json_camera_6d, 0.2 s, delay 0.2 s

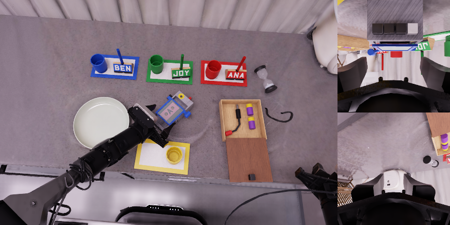R 404 156 557, 40 -37 84, -85 -50 19, 37. L -22 15 719, 62 -42 66, -71 -66 25, 85. Camera 762, 1 -35 -94
{"right": {"position": [0.404, 0.156, 0.557], "rotation": [-0.351, 0.781, 0.516, -0.845, -0.502, 0.185], "gripper": 0.037}, "left": {"position": [-0.022, 0.015, 0.719], "rotation": [-0.334, 0.619, 0.711, -0.707, -0.664, 0.246], "gripper": 0.085}}

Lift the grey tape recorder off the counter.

{"right": {"position": [0.404, 0.156, 0.557], "rotation": [-0.350, 0.783, 0.514, -0.845, -0.501, 0.186], "gripper": 0.038}, "left": {"position": [-0.022, 0.024, 0.749], "rotation": [-0.352, 0.630, 0.692, -0.707, -0.664, 0.245], "gripper": 0.085}}
